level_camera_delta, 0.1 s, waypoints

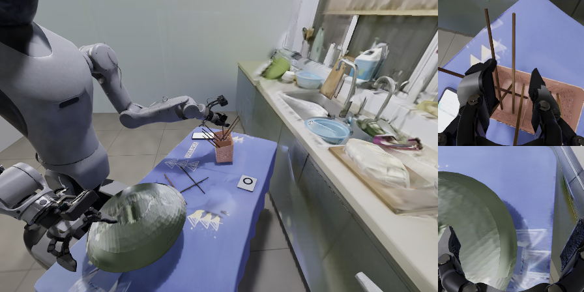R -303 483 252, 76 61 -23, -27 -3 -96, 121. L 42 503 952, 76 54 37, 38 10 -92, 36. Camera 706, 0 57 82, 100 0 0

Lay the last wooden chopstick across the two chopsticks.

L504502502500500500493
